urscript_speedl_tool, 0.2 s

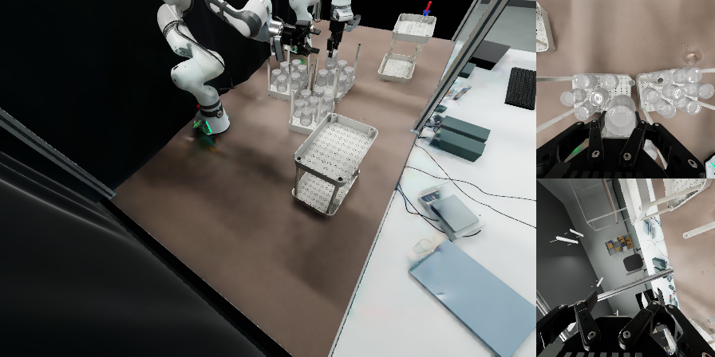R 185 420 978, 87 7 -49, 11 94 33, 88. L 312 592 1238, 0 100 -2, -57 -2 -82, 60. Camera 861, -6 82 57, 100 7 0

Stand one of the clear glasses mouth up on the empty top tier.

speedl(in_tool([-0.043, 0.022, -0.013, 0.21, -0.06, -1.13]), a=5) # right
rq_move(0) # right
speedl(in_tool([0.044, 0.082, -0.264, -0.62, -0.01, 0.02]), a=5) # left
rq_move(198) # left
